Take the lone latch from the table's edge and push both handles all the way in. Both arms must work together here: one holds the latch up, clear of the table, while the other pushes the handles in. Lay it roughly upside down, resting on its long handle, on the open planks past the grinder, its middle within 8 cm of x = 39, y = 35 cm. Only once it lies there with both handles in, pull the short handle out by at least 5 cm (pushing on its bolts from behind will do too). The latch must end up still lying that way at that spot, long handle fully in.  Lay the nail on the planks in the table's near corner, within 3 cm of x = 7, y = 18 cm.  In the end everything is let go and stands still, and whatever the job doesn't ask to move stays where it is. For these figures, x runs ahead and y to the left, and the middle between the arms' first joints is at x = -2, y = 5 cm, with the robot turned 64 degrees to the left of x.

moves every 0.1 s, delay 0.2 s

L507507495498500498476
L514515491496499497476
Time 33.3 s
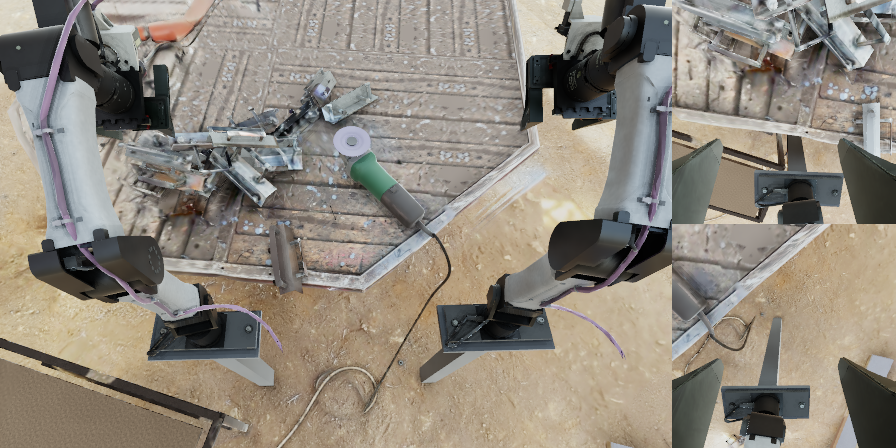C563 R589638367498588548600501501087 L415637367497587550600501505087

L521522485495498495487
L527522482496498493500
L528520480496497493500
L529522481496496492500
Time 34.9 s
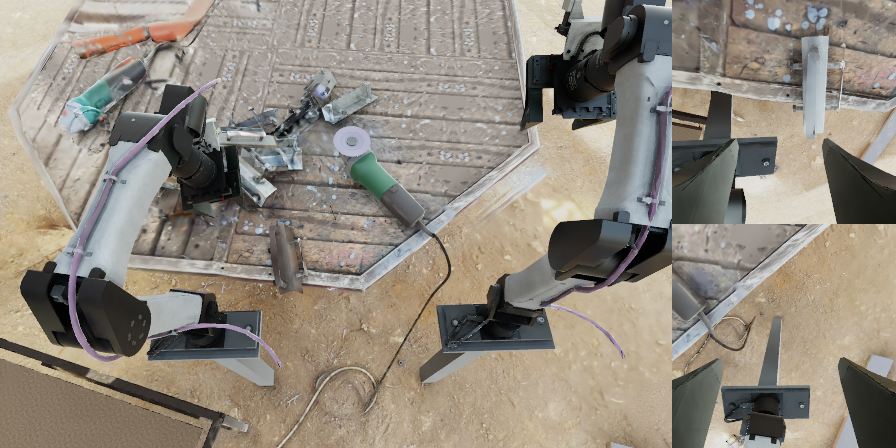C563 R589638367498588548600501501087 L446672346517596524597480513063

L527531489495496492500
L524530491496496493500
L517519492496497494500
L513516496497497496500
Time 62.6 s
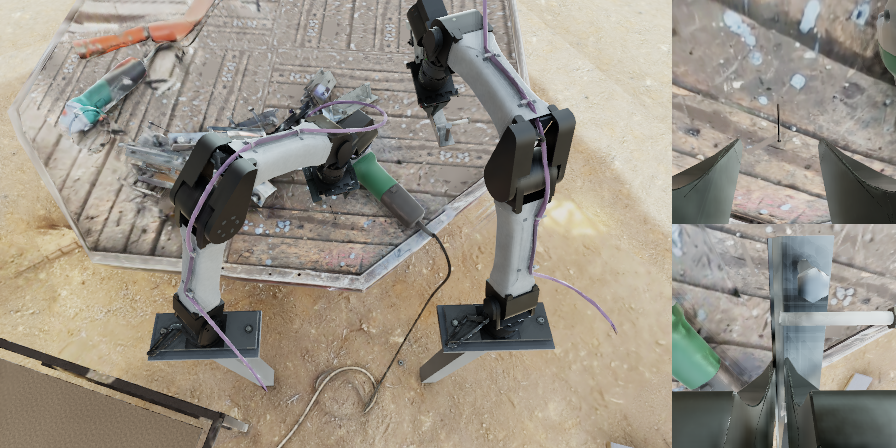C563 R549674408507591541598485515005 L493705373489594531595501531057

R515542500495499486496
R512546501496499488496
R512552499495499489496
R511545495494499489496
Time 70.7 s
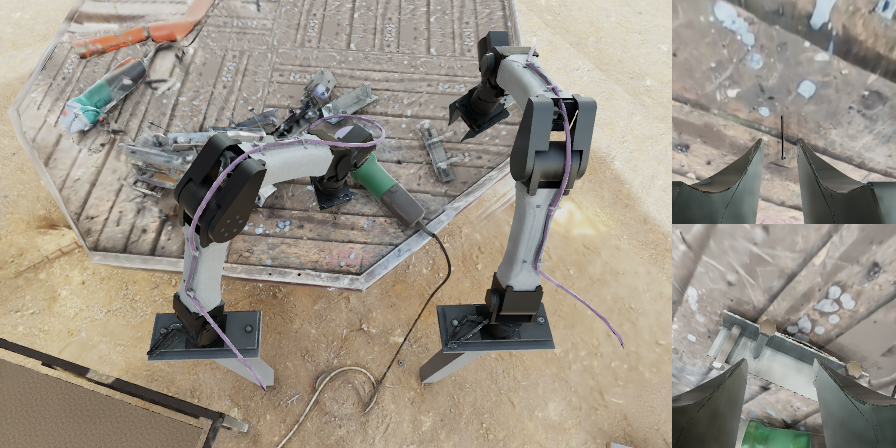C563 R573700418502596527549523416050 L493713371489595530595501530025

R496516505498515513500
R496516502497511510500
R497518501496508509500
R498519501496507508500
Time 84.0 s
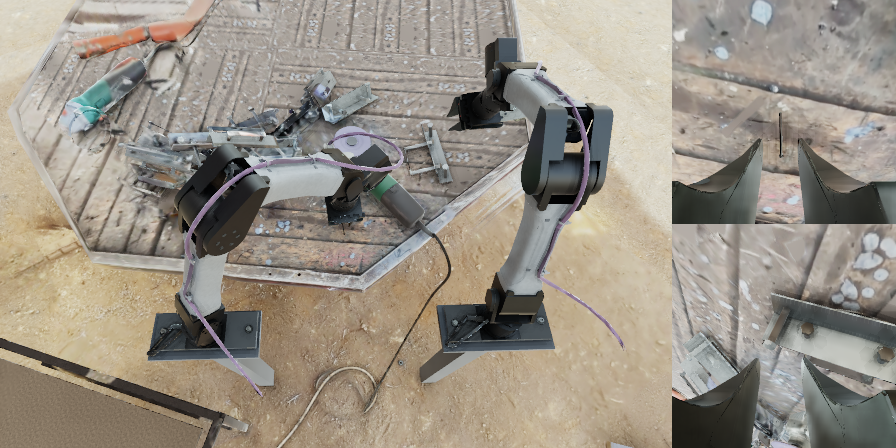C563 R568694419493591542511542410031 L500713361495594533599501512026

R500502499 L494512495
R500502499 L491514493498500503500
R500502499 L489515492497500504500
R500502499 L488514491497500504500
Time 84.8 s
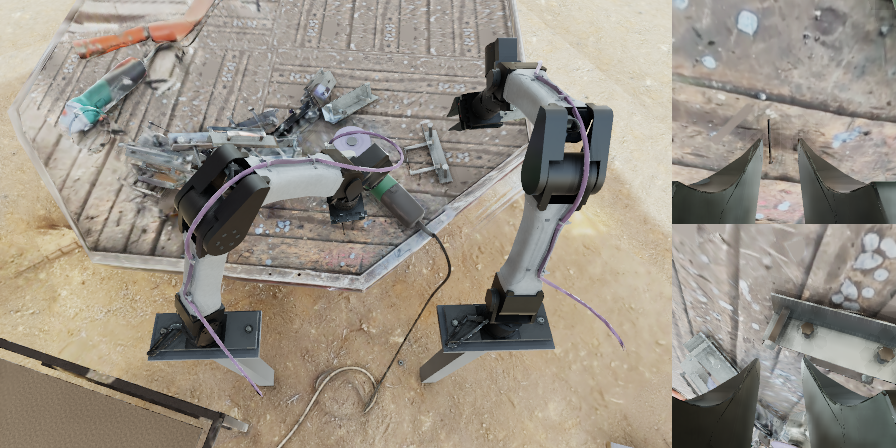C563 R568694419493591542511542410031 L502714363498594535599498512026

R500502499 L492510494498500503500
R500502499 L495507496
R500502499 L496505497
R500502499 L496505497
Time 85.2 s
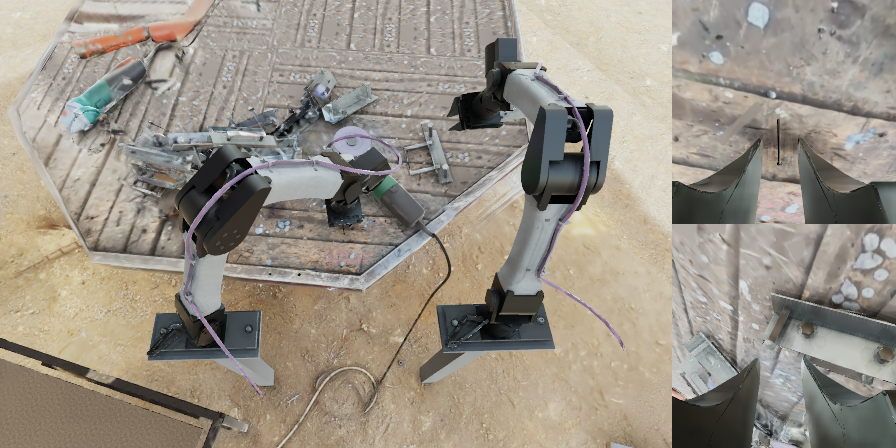C563 R568694419493591542511542410031 L500715361496594533599500512026

R500502499 L496505497
R500502499 L496505497
L496505497
R500502499 L496505497
L496505497
L496506497
L496505497
L496505497
L496506497
L496505497
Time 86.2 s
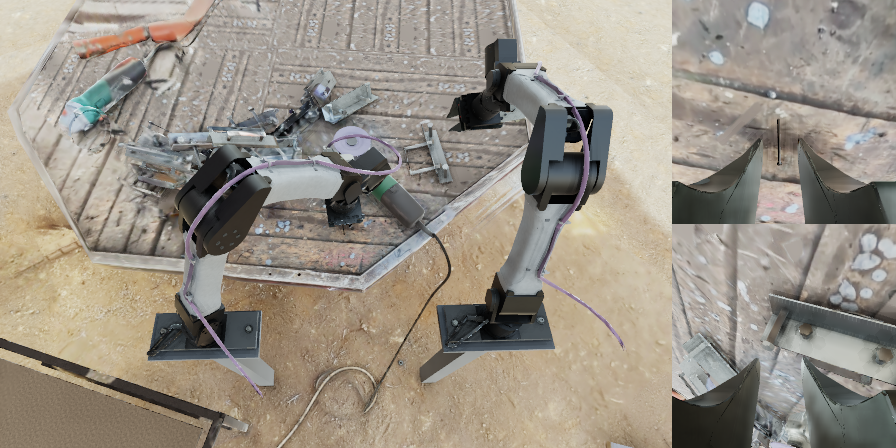C563 R568695419493591541511542410031 L500715361496594533599500512026

L496505497499500502474
L496505497499500502474
L495506496499500502490
L495505497
L495505496
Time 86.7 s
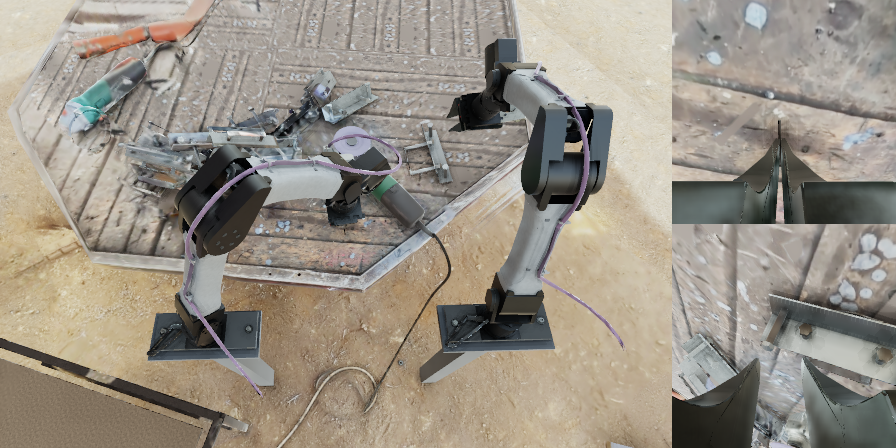C563 R568695419493591541511542410031 L501715361497594533599499512001

L495505496
L495505497
L495505497
L495505497
L495505497
L495505496
L495505497
L495505497
L495505496
L495501497
L496496497
L499489492
L503482488
L510482479
L520482472502501498500
L525482468503501496500
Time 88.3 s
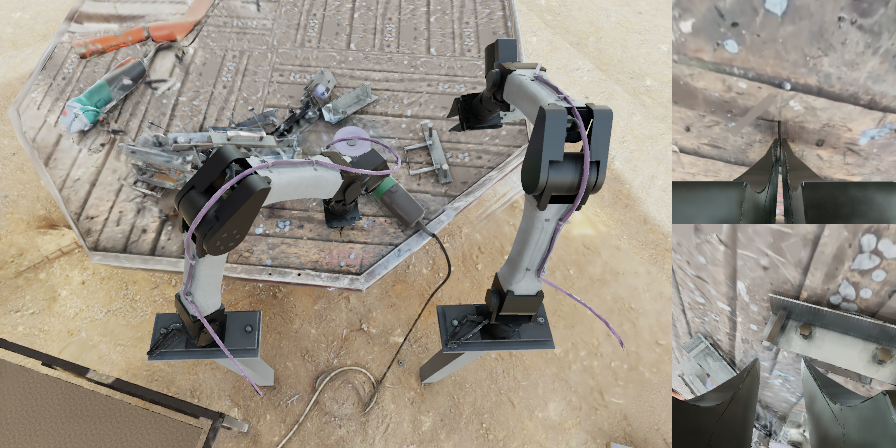C563 R568695419493591541511542410031 L498715359492595530599504513001

L524482470504499495500
L519482479504498495500
L515484483504498495500
L513485486504498495500
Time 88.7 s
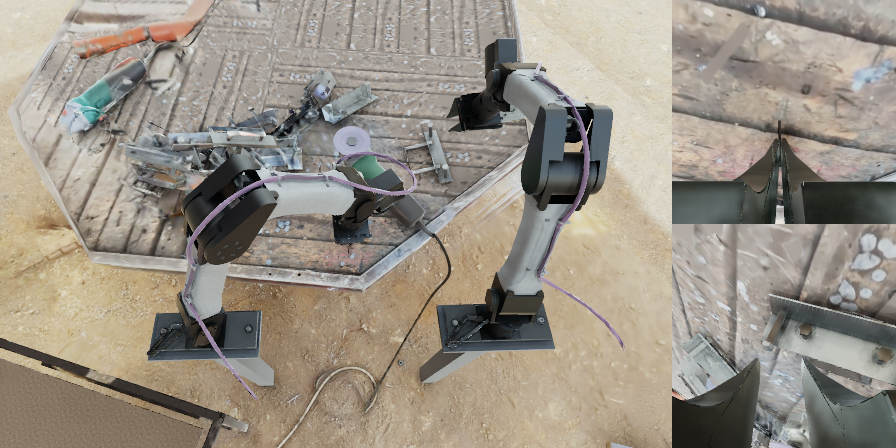C563 R568695419493591541511542410031 L503715348492595529599505510001

L512486486504499496500
L510487488504499496500
L509487490504499496500
L507490494503499497500
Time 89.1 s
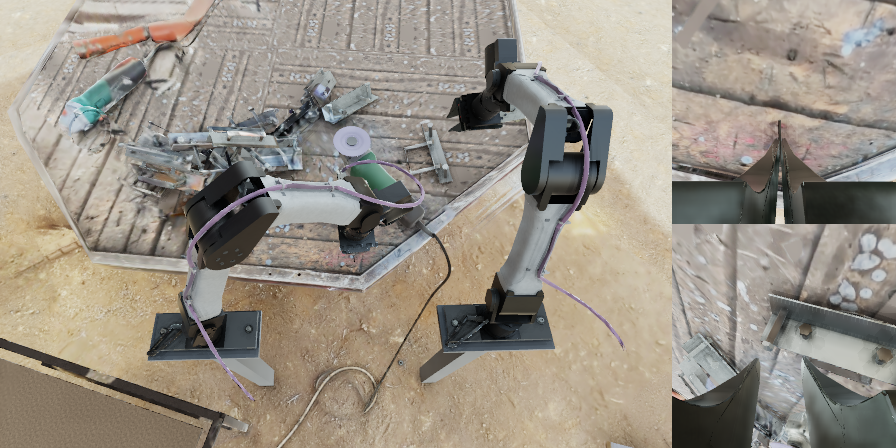C563 R568695419493591541511542410031 L506715343493595530599504511001

L506493495503500497500
L505496496502500497500
L504498496502500498500
L504497496
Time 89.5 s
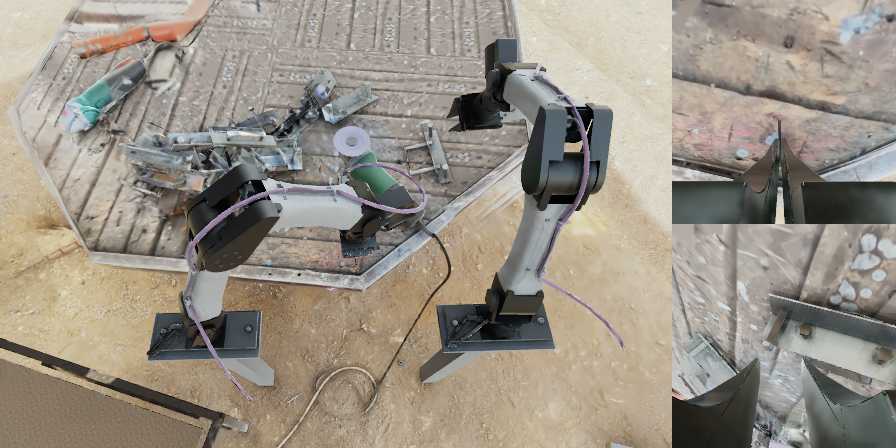C563 R568695419493591541511542410031 L507715342493595531599504512001

L504497496
L504498496
L504497496
L504497496
L504497496
L504497496
L504497496
L504497496502500498531
L504496496502500498531
L505494496501500498521
L506492495
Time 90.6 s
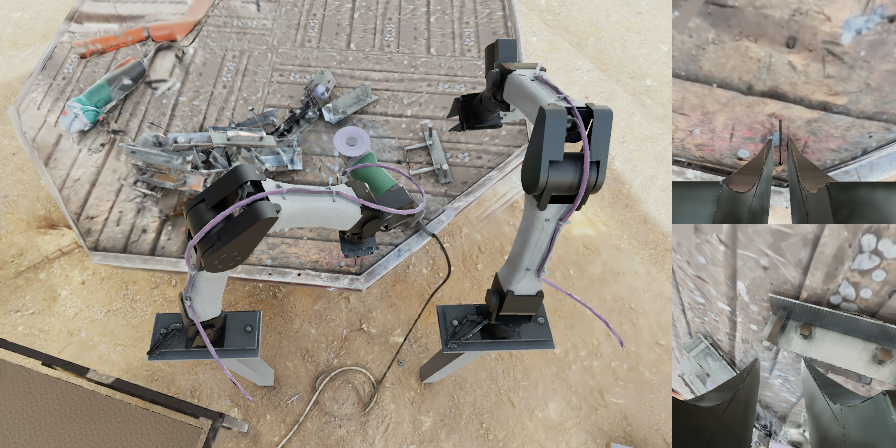C563 R568695419493591541511542410031 L506715342492595531599504513020

L506485495
L506478495
L509463496501501497500
L513449499502502495500
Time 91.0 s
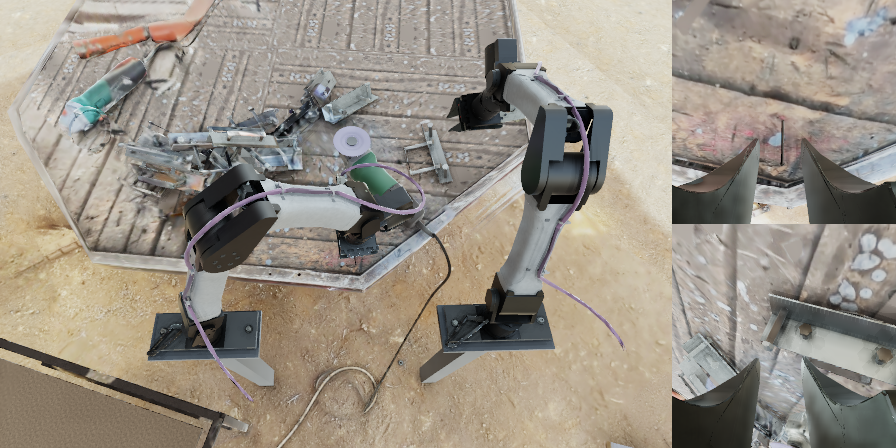C563 R568695419493591541511542410031 L506715342491595531599505513031

L521437502504502491500
L521433502504501490500
L519449501504501490500
L517466500504501491500
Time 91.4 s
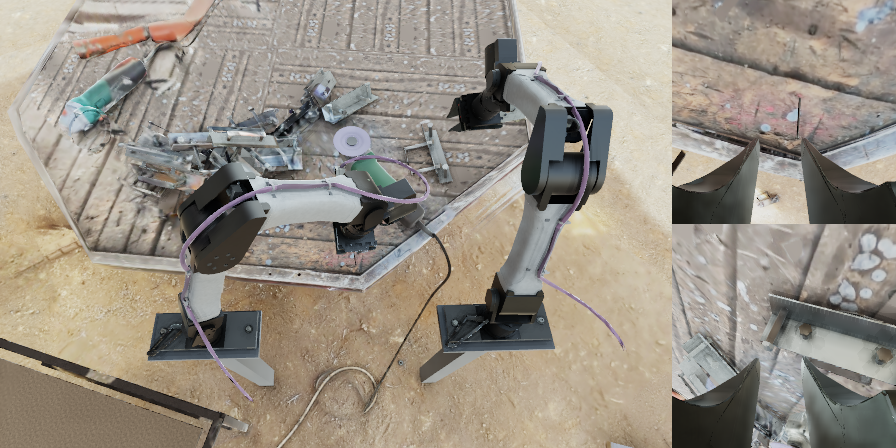C563 R568695419493591541511542410031 L504708341487595529599510513031

L513478498503502493500
L512480498502502494500
L512480498502501494500
L512480498502501494500
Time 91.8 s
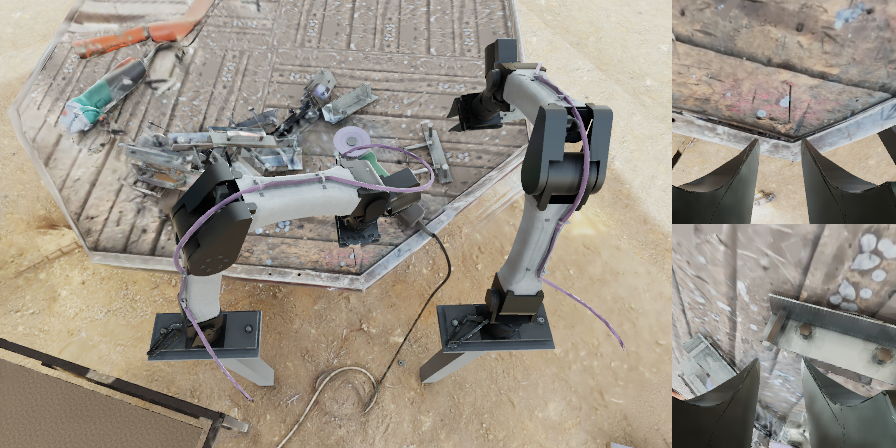C563 R568695419493591541511542410031 L505700342490595530599506513031

L510482499502501494500
L506487499502501496500
L503494500
hold
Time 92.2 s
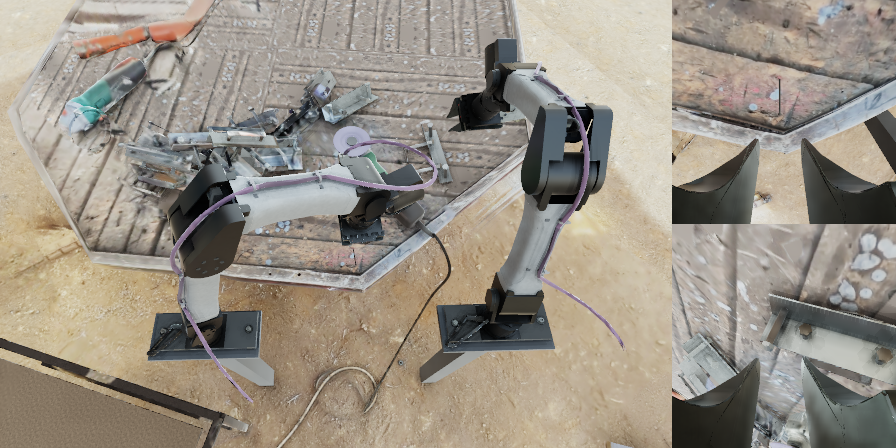C563 R568695419493591541511542410031 L508696342494594532599502512031

hold
hold
hold
hold
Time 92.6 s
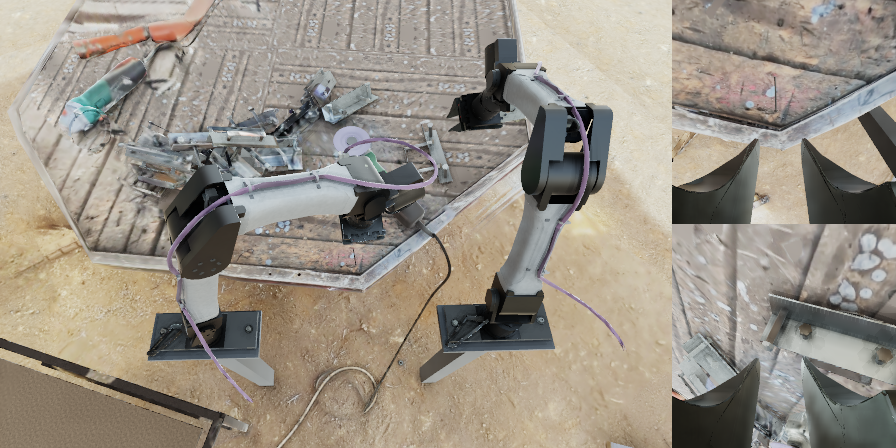C563 R568695419493591541511542410031 L509695341495594533599501512031

hold
hold
hold
hold
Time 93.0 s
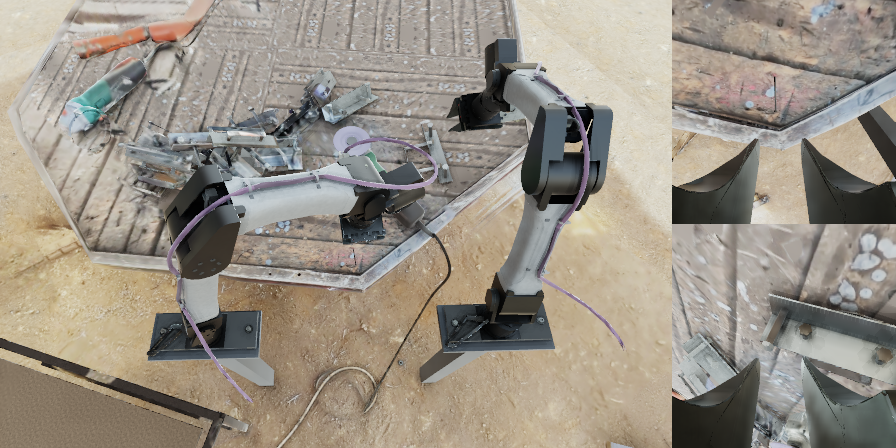C563 R568695419493591541511542410031 L509695341495594533599501512031

hold
hold
hold
hold
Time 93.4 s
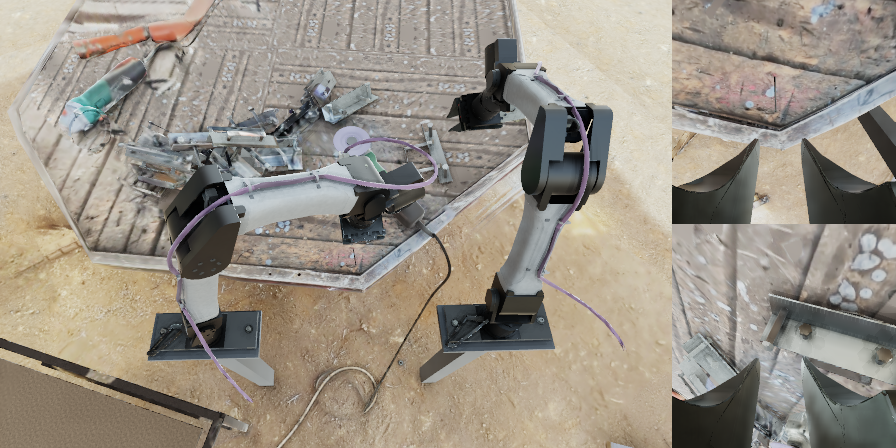C563 R568695419493591541511542410031 L509695341495594533599501512031

done
